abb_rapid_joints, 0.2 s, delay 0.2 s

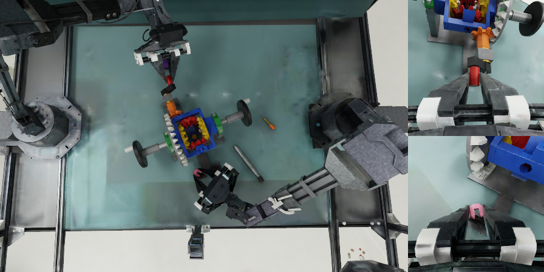R joints 38 33 13 -72 59 126, -156 -9 38, 52 64 -56, 78 -62 2, 22. L joints 38 29 1 -44 91 110, 124 80 112, -78 -15 -61, -36 90 25, 13. Camera -161 -10 797, 16 -2 -99, -2 -100 2
T_ROB_R: MoveAbsJ [38.5,32.6,13.1,-71.8,58.6,125.8], vmax, fine, tool0;
T_ROB_R: g_MoveTo 21.6;
T_ROB_L: MoveAbsJ [38.1,28.5,0.5,-44.3,91.2,110.4], vmax, fine, tool0;
T_ROB_L: g_MoveTo 13.3;

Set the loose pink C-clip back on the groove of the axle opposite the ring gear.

T_ROB_R: MoveAbsJ [38.7,31.5,12.8,-71.9,58.9,125.2], vmax, fine, tool0;
T_ROB_R: g_MoveTo 10.9;
T_ROB_L: g_MoveTo 8.4;
